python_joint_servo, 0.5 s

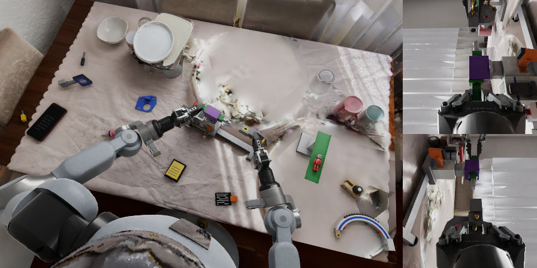R joints -82 66 8 103 -78 14 11, 460 -34 147, 78 63 -2, 1 2 100, 29. L joints 89 -47 -16 -97 61 -13 -25, 477 181 145, 82 -57 1, 1 0 -100, 18. Camera 100 -12 1011, 31 16 -94, 46 -89 0
right.servo_j([-1.433, 1.145, 0.142, 1.791, -1.364, 0.244, 0.185])
right.gripper.move(0.029)
left.servo_j([1.554, -0.821, -0.280, -1.696, 1.073, -0.230, -0.432])
left.gripper.move(0.018)

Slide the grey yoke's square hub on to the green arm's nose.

right.servo_j([-1.412, 1.169, 0.109, 1.749, -1.395, 0.241, 0.226])
right.gripper.move(0.000)
left.gripper.move(0.000)
